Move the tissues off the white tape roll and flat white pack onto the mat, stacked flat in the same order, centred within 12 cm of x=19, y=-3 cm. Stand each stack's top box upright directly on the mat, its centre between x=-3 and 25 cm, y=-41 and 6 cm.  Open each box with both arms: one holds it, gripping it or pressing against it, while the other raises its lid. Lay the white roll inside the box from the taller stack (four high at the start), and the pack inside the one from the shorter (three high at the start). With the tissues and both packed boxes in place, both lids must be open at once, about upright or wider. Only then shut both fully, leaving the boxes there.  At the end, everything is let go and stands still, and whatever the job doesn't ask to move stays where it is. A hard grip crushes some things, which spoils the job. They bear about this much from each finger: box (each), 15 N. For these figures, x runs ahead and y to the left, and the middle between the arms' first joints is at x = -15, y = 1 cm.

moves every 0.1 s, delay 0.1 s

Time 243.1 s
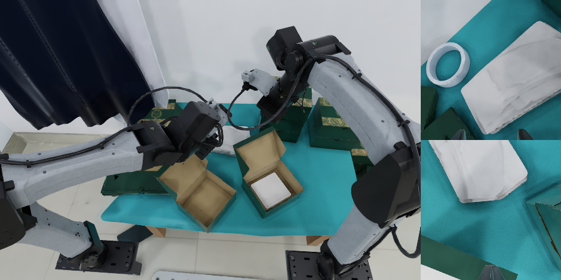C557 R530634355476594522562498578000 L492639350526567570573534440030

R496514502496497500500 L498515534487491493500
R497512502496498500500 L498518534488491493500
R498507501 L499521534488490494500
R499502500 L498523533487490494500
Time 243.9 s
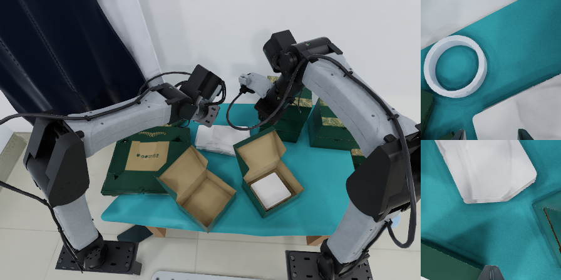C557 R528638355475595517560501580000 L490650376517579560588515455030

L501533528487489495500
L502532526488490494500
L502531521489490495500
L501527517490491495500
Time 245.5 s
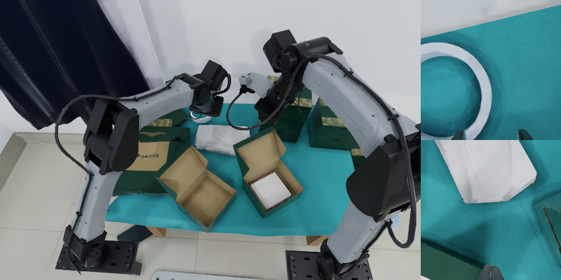C557 R529638355475595517560501580000 L492670393511587548596502473030

L498508502
L498506501
L498507501
L497507501
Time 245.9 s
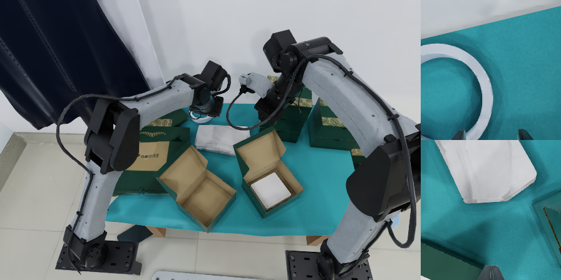C557 R529638355475595517560501580000 L492671394511587548596502473030

L498507501
L498506500
L499504500
hold
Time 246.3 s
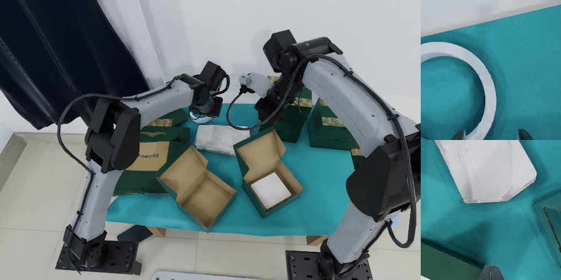C557 R529638355475595517560501580000 L492672394512588546596502473030

hold
hold
hold
L500504502
L500507504
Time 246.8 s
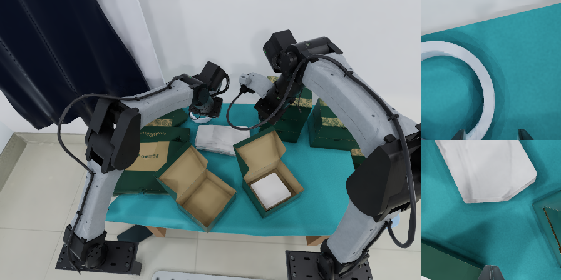C557 R529638355475595517560501580000 L492673394512588546596501473030

L501511507
L502513508
L502513508
L502511507
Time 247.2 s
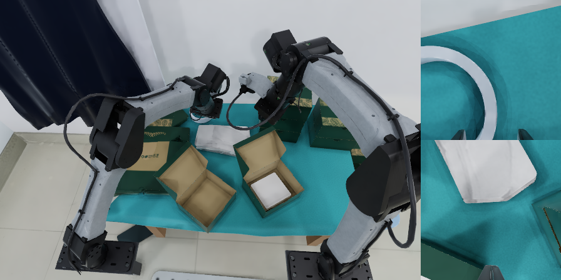C557 R529638355475595517560501580000 L492676396512588546596501473030

L502507505
L502504505
L502504505
L502504505
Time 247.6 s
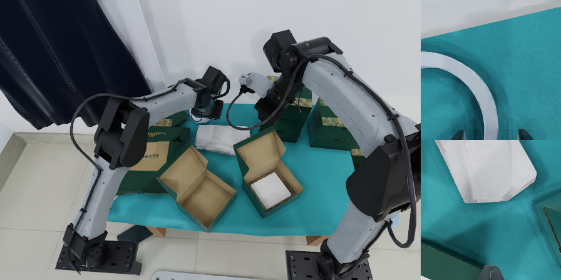C557 R529638355475595517560501580000 L492680397511588545596501473030

L501506504
L501506504
L502505504
L501502503
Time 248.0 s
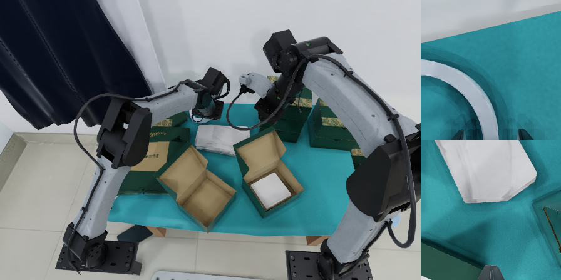C557 R529638355475595517560501580000 L493682399512588546596501473030

L501500502
L501498501
L501498501
L501499501
L501498501
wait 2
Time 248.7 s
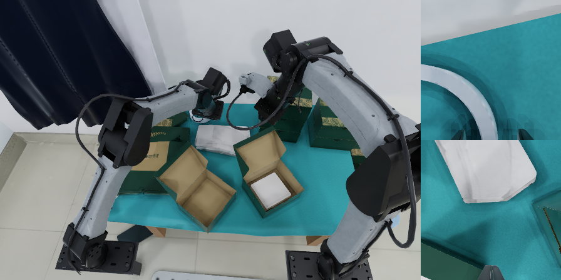C557 R529638355475595517560501580000 L493683399512588546596501473030

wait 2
L500500500500500500495
L500500500500500500495
L500500500500500500493
L500500500500500500493
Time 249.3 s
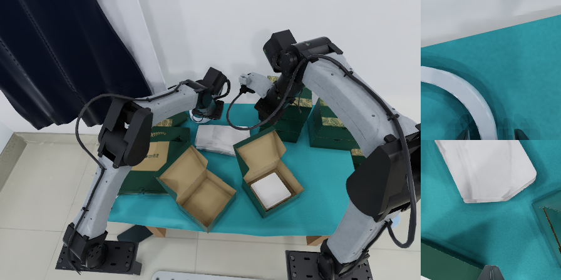C557 R529638355475595517560501580000 L493683399512588546596501473024

L500500500500500500493
L500500500500500500493
L500500500500500500493
L500500500500500500494
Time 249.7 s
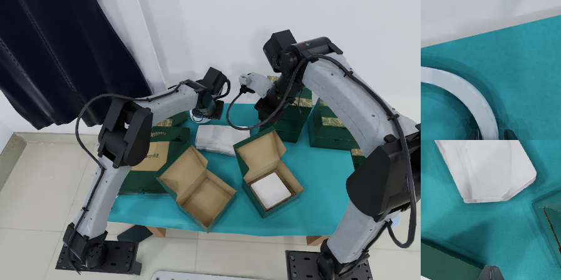C557 R529638355475595517560501580000 L493683399512588546596501473014

L500500500500500500495
L500500500500500500495
L500500500500500500495
L500500500500500500495
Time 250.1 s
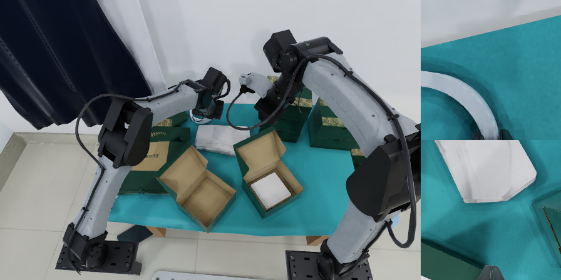C557 R529638355475595517560501580000 L493683399512588546596501473010

L500500500500500500506
hold
L500495500
L499490499
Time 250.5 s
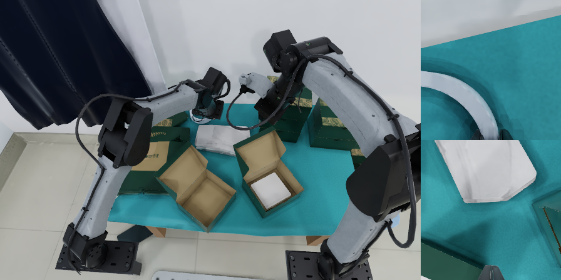C557 R529638355475595517560501580000 L493683399512588546596501473010

L499482498
L499476497
L500465497
L501456498502500498500
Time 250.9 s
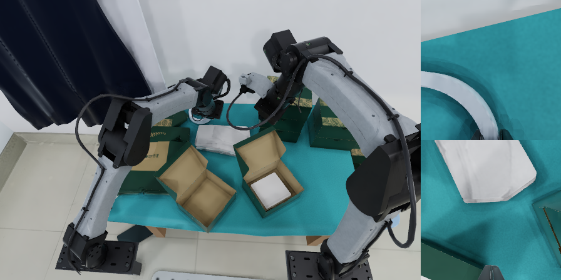C557 R529638355475595517560501580000 L492681398510590543596502473010

L507446493502504494500
L514436490501509490500
L519423479499514486500
L517431485502512487500
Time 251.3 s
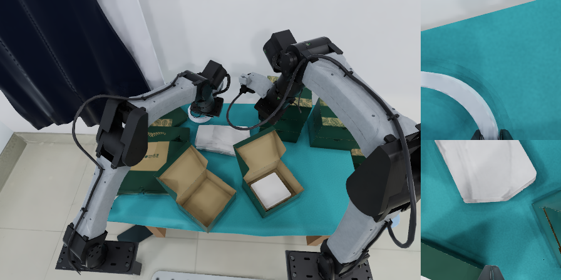C557 R529638355475595517560501580000 L492677396511592539595501470010

L518427479501514485500
L516427468499516485500
L516424457498519483500
L513436468501515486500
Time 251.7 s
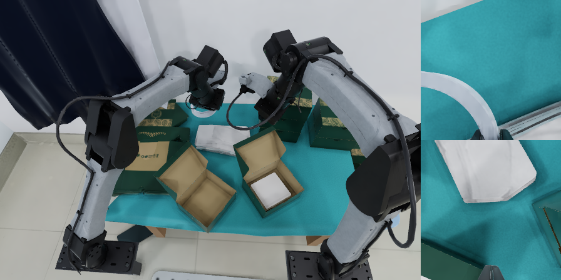C557 R529638355475595517560501580000 L497660388528591531589488457010

L510439459500515487500
L506449448497517489500
L504451436496519489500
L504447432498520488500
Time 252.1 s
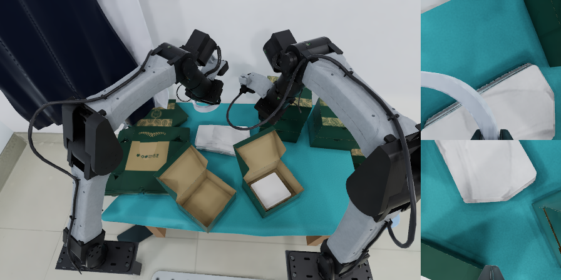C557 R529638355475595517560501580000 L499644378542587525581476446010

L504451434500519490500
L503459438500517492500
L500469443500515494500
L499480457499511496500
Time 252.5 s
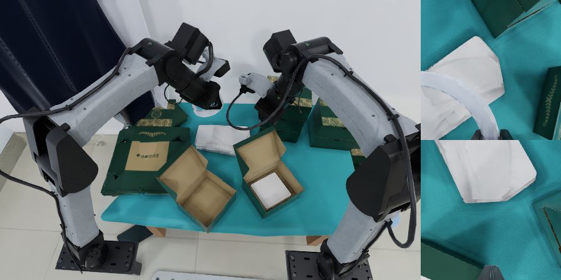C557 R529638355475595517560501580000 L500630362553583517568470434010

L497482457500510497500
L495483453500510497500
L494481445500512498500
L495480456501510497500
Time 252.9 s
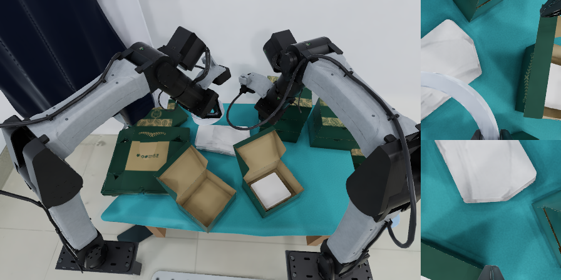C557 R529638355475595517560501580000 L499627351556582512562468428010

L494484456502509498500
L492490452502509500500
L492492445502511501500
L492491458502508501500
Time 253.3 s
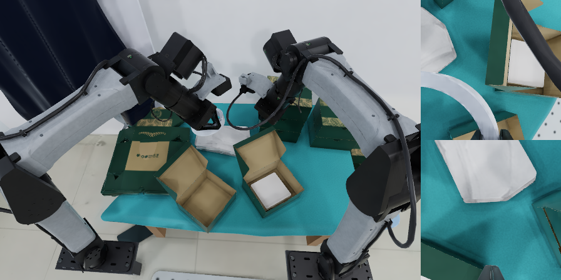C557 R529638355475595517560501580000 L499623339558581507554469422010

L489496460503507502500
L487504458504508505500
L486508451505509507500
L488504463504507505500
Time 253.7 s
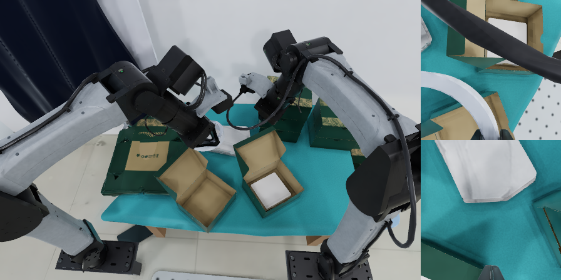C557 R529638355475595517560501580000 L498623326556583504547472417010

L487511467505506506500
L486520466505506508500
L486527461506507511500
L488517472506505507500
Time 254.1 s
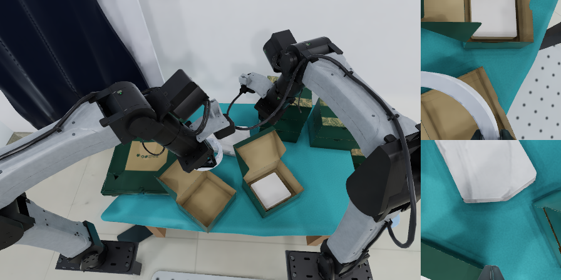C557 R529638355475595517560501580000 L496628315550587502542478412010

L488521481506503507500
L488528483506503508500
L488537480506504511500
L489528484505503509500
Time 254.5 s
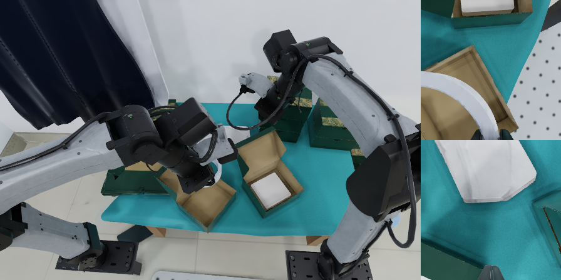C557 R529638355475595517560501580000 L495636308542591503537486408010

L490529490505502509500
L491532494504501508500
L491537494503501509500
L491536494503502510500
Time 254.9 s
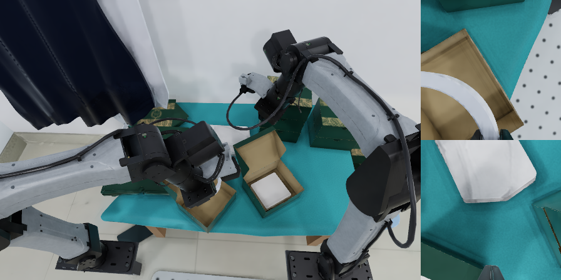C557 R529638355475595517560501580000 L494644305536593506534493406010

L491527495502501508500
L491522496502501507500
L492520497502501505500
L493521497501501506500
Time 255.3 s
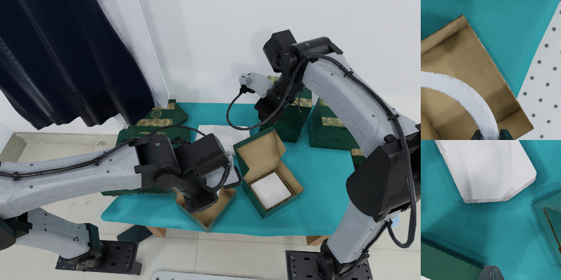C557 R529638355475595517560501580000 L494651304531595507533496406010

L491521496501502506500
L492519496501502506500
L492518495501502505500
L492517496501502505500
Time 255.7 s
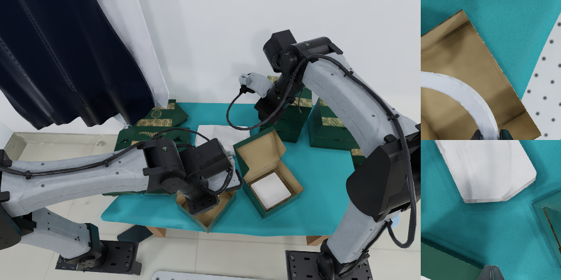C557 R529638355475595517560501580000 L494655304528596507533497405010

L491517495501502505500
L492515495501501505500
L492512495501501504500
L492510496501501503500
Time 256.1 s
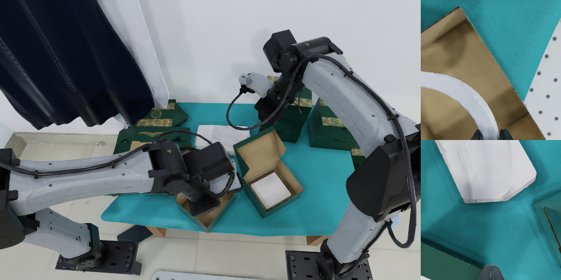C557 R529638355475595517560501580000 L494658304527596507532499405010

L491508496501501503500
L491508496500501503500
L491508496500501503500
L493505496
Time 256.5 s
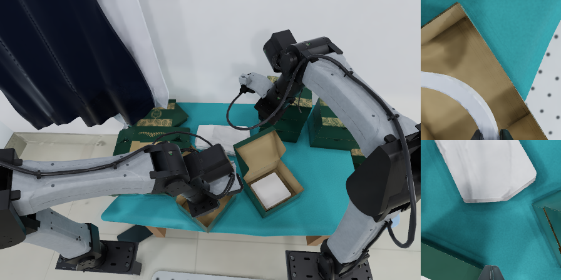C557 R529638355475595517560501580000 L494659304525596507531499405010

L496501497
L498499499
L499498500
L499497500
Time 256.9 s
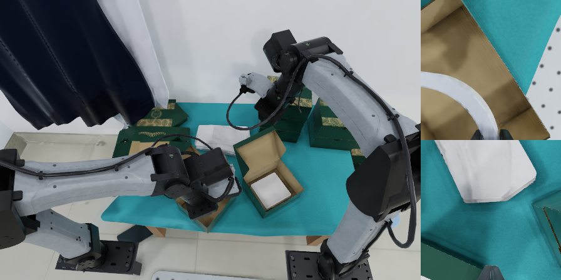C557 R529638355475595517560501580000 L492661303523597507531500405010

L500497500
L500497500
L500497500
hold
hold
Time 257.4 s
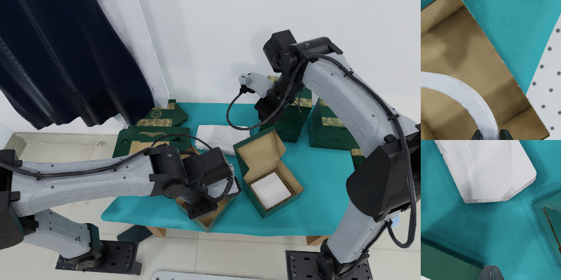C557 R529638355475595517560501580000 L492660303524597507531500405010

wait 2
L502508500
L504516501
L504526501
L502532500
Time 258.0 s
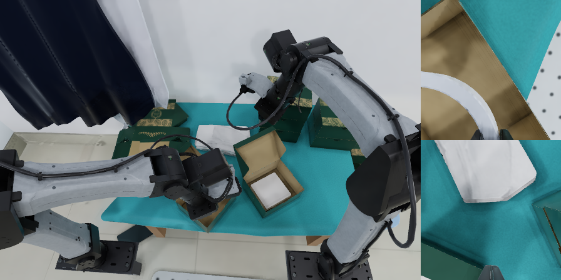C557 R529638355475595517560501580000 L493662304526596508531500405010

L499528499499499504500
L498529498498499505500
L500526499499499503500
L499527500499499503500
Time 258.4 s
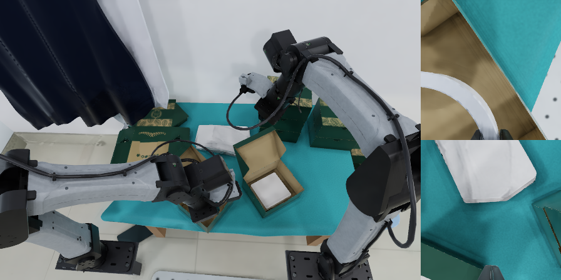C557 R529638355475595517560501580000 L494668304527596509530500405010

L498525499498499504500
L498523499498499504500
L498521499499499503500
L498519499499499503500
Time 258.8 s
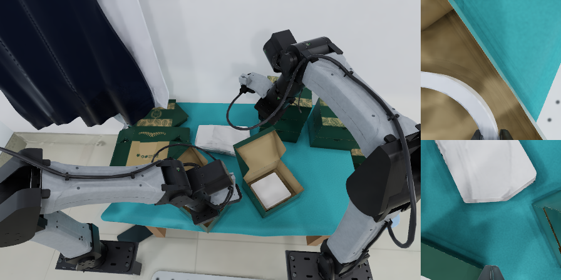C557 R529638355475595517560501580000 L494672304527596509530500405010

L498518499499499503500
L498519499498499503500
L498518499498499504500
L498516498498499504500
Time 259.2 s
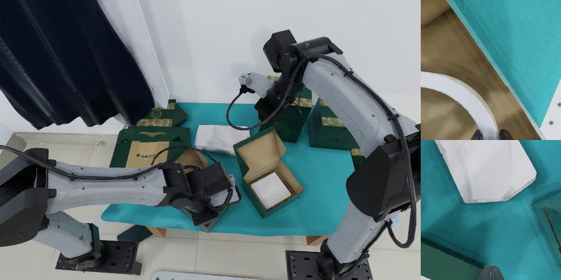C557 R529638355475595517560501580000 L494675304527596509531500405010

L498513499498499503500
L499511499
L498511499499499503500
L498510499499499503500
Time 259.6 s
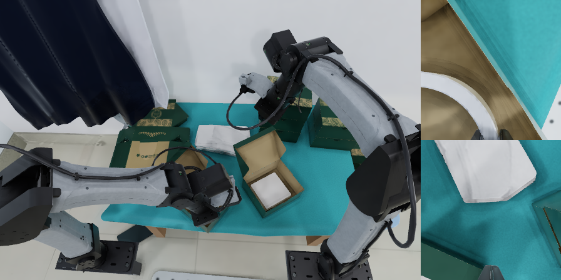C557 R529638355475595517560501580000 L494676304526596509531500405010

L498510499499499503500
L499509499
L499505499
L500502499
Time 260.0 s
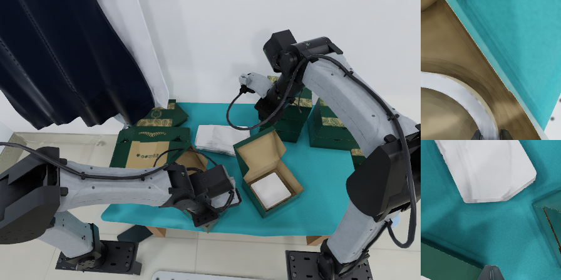C557 R529638355475595517560501580000 L494679304524597508530500405010

hold
hold
hold
hold
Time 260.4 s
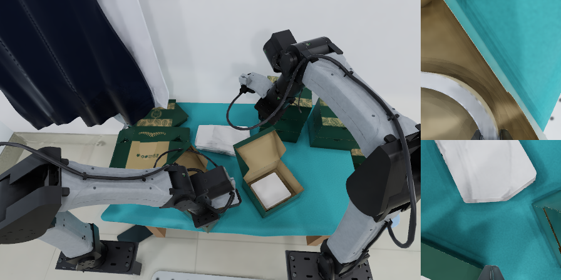C557 R529638355475595517560501580000 L494679303524597508531500405010

L500500500500500500514
L500500501500500500507
hold
hold
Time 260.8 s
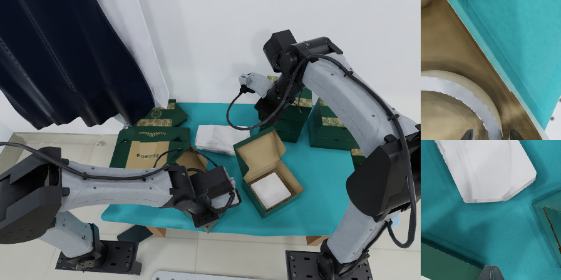C557 R529638355475595517560501580000 L494679304523597508531501405019

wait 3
L500494500
L500487500
L501478500
L506468502500500497500
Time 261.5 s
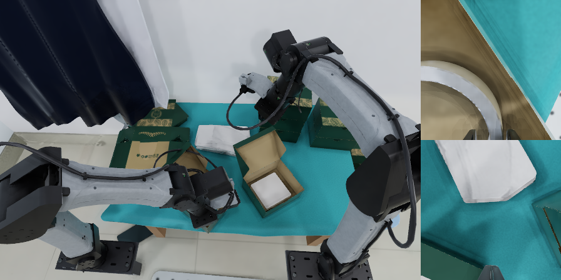C557 R529638355475595517560501580000 L491679303520598507531501405018

L510456504501500494500
L510448503502500492500
L509444502502500492500
L508443502502500492500
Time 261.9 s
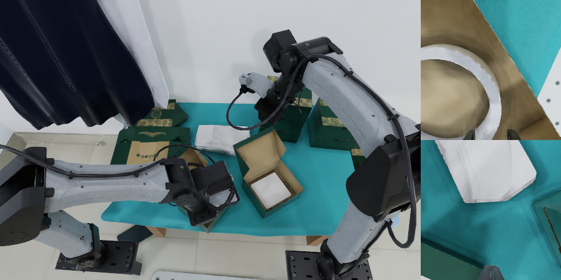C557 R529638355475595517560501580000 L490673302517598506531500405018

L508457502502500493500
L508470502502500493500
L506481502501500494500
L505483501501500495500
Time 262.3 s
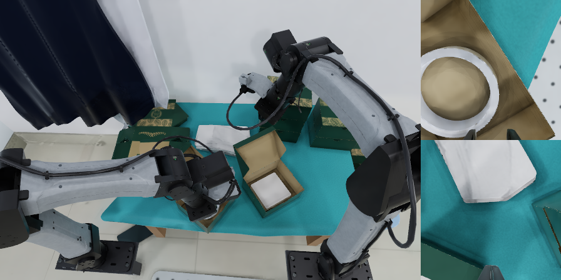C557 R529638355475595517560501580000 L491663303520598507531501405018

L505483501501500495500
L505483501501500495500
L505485501501500495500
L504490501501500497500
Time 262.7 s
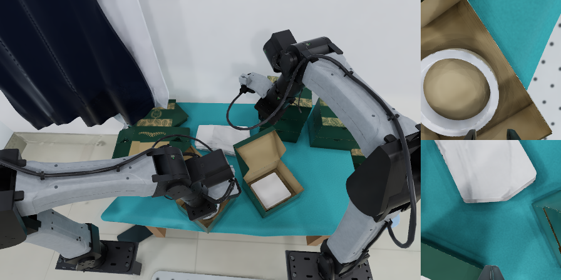C557 R529638355475595517560501580000 L492660303522597508531501405018

L502496500
hold
hold
hold
